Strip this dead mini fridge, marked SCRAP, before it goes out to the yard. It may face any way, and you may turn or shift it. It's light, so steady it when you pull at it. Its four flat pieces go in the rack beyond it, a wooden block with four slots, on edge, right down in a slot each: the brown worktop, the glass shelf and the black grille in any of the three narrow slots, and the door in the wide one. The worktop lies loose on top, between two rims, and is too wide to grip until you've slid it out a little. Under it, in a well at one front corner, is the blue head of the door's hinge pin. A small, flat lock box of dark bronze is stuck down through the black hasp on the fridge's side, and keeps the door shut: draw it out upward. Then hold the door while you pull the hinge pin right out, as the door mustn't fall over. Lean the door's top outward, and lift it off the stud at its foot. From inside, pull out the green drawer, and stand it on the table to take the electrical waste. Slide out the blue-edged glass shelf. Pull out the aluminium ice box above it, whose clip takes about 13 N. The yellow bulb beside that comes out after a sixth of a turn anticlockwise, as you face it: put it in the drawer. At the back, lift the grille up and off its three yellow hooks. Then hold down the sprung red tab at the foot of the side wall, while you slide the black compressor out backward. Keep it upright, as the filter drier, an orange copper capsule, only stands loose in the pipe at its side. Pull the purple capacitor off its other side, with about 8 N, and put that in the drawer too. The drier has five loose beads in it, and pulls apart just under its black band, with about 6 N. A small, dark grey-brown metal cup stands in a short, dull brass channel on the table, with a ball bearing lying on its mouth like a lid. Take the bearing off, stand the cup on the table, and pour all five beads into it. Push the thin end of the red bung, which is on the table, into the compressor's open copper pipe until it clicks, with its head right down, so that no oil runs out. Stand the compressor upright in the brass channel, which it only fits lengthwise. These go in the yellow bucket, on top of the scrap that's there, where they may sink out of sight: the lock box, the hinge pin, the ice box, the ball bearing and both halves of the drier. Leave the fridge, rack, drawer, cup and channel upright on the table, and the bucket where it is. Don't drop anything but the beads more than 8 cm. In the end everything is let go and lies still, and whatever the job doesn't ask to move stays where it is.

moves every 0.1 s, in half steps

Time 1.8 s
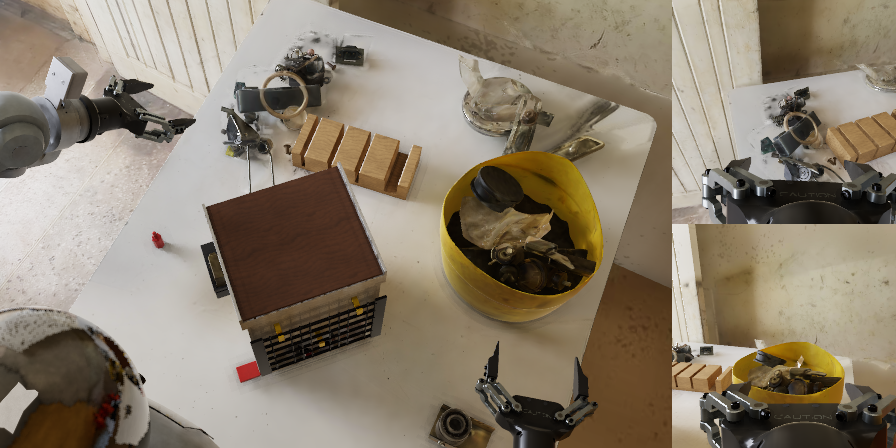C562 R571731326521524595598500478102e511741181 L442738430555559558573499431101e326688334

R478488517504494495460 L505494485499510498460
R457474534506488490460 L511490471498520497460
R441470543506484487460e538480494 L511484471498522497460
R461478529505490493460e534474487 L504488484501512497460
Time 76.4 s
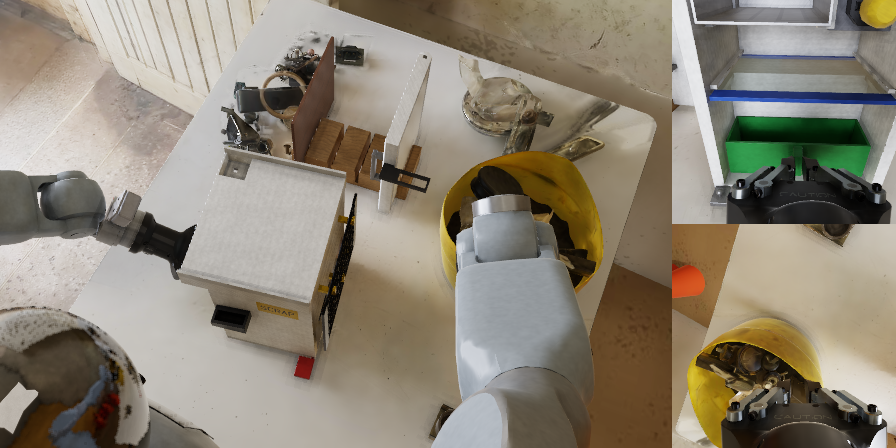C562 R557734351513593534401513501017e532606257 L470777368586545478475500403010e339690352

R441474469504512511500
R462484482501506506500
R462484482500506504500 L494494501
R448476477502510508500 L486486503
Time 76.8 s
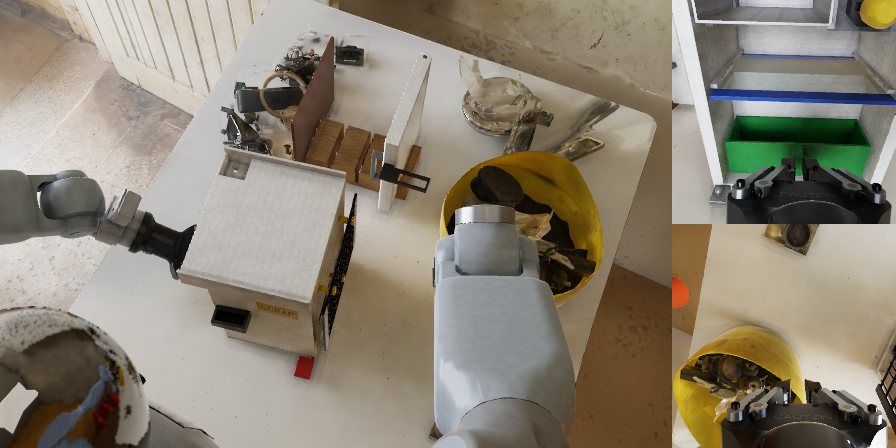C562 R547730346509593535401506508017e528604251 L469777368586546478475499403010e339690352

R436470472505508509500 L482480505
R464482481503504505500 L492482507
R464484481502504503500 L477490508
R448478477502508508500 L457494513
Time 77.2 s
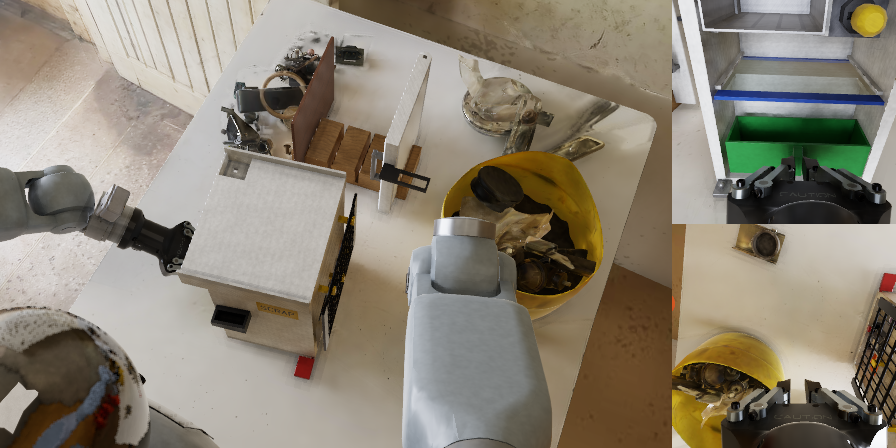C562 R537726342505593537401500513017e523601244 L465775369586546477475499403010e336689349

R436474472502508508500 L445496520
R464484481502506503500 L467498514
R464486481502504503500e488500467 L467498514
R448482477501508506500e485500458 L454494512
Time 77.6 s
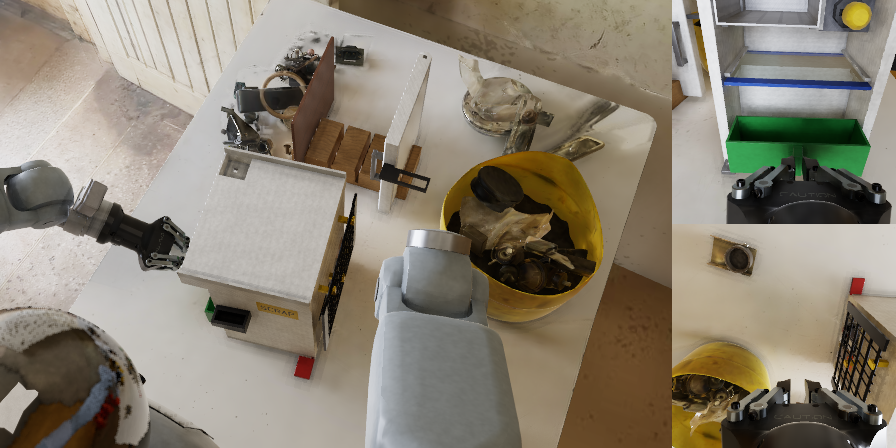C562 R528722338503592538402495519017e517600237 L456775371586545477475499403010e333687345

R435476475502508508500 L442498519
R461486483 L467498514
R463490484503502501500 L467498507
R444490479502506503500e487502466 L456496500
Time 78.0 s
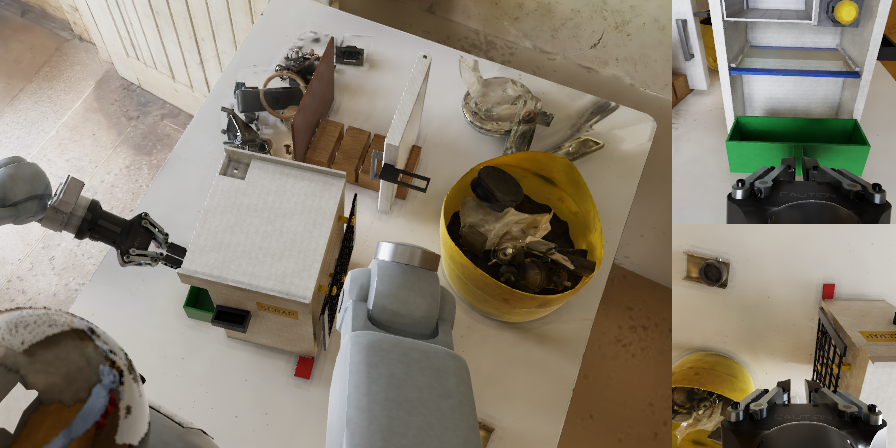C562 R517719335500592540403491523017e512599230 L448775373586545477475499403010e330686341

R439488477502504503500e492506461 L447500505
R460492486 L470500503
R469502490500502500500 L474508499
R466508492e505502497 L472512495
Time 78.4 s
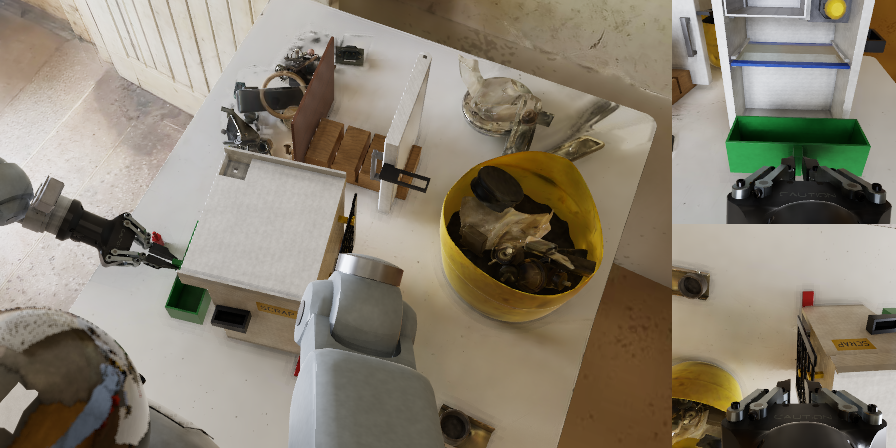C562 R508718332500592540404489525017e510600226 L441776373586545478475500403010e328685338

R467508491500500500500e520504495 L468514497
R468508493 L477508499
R475508493 L480508498
R486506496e516504500 L486506499
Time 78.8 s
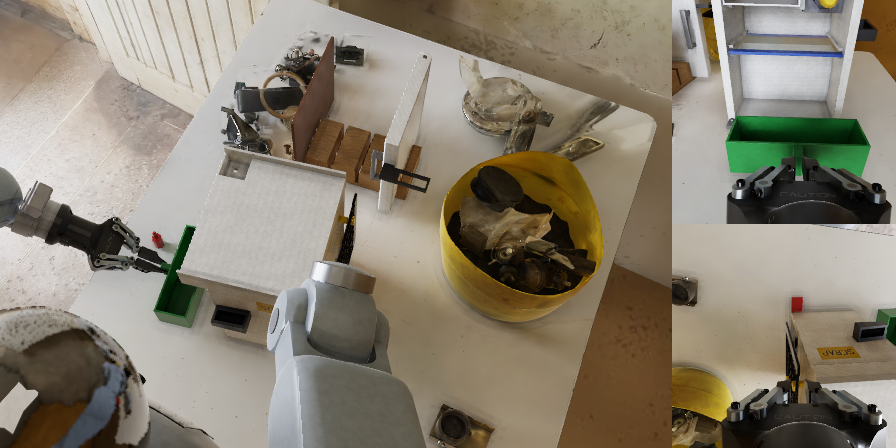C562 R502719331499591540404488525017e512600226 L436778372586546478475499403010e327685336

R496502498e531508498 L491508500
R496502498 L496510500
L497514499
L497512499
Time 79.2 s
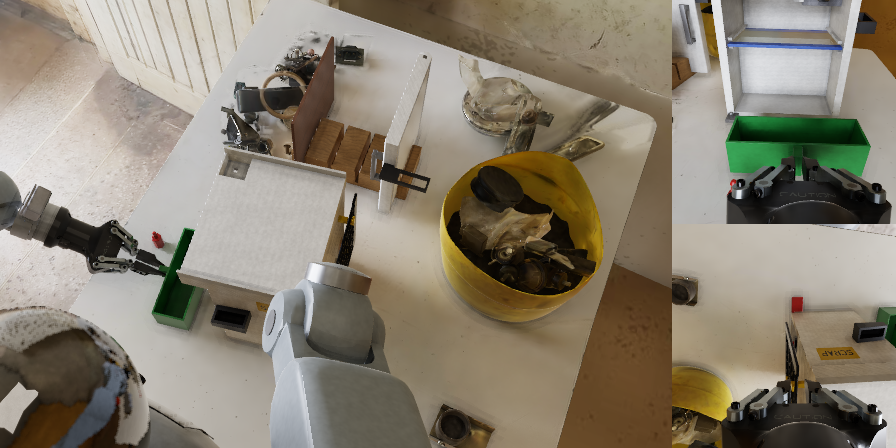C562 R502719331499591540404488525017e515601226 L435780372586546478475499403010e328685337

Re520506498 L496512500
Re522506499 L498508501
L498504501
L497504499
